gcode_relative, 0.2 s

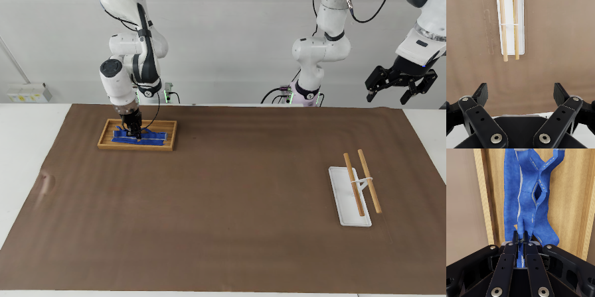R 364 -386 31, 0 1 -100, -100 8 0, 9. L 523 413 383, -2 -1 -100, -8 -100 1, 89. Camera 1057 -42 879, -59 1 -80, 0 100 1

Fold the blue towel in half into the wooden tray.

T1 G91 G1 X0.5 Y-0.2 Z4.6 A0.0 B0.0 C0.0 S0.0
